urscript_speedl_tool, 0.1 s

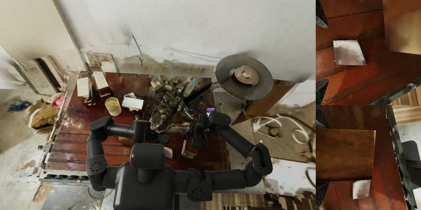R 237 1100 333, -5 99 -16, -96 0 29, 81. L 46 1237 326, 40 90 -16, -35 -2 -94, 92. Camera 1307, 1 87 49, 100 -1 0

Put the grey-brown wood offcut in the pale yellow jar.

speedl(in_tool([0.000, 0.000, 0.000, 0.00, 0.00, 0.00]), a=5) # right
rq_move(149) # right
speedl(in_tool([0.008, -0.020, 0.035, 0.08, -0.06, -0.01]), a=5) # left
rq_move(6) # left
